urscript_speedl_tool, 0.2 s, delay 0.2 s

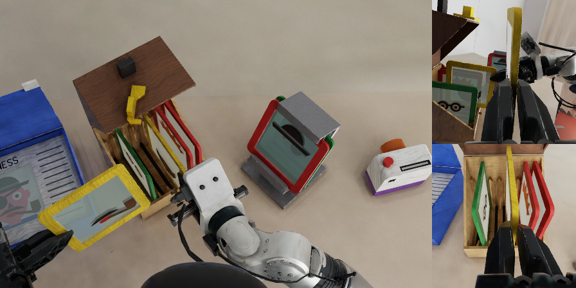R -41 722 313, -51 41 75, 83 0 56, 5. L -189 653 205, 82 -18 54, 51 -17 -84, 5. Camera 859, 1 89 45, 100 -1 0

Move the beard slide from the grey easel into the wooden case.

speedl(in_tool([-0.002, 0.001, 0.001, 0.00, 0.00, 0.00]), a=5) # right
rq_move(255) # right
speedl(in_tool([0.000, 0.000, 0.000, 0.00, 0.00, 0.00]), a=5) # left
rq_move(255) # left
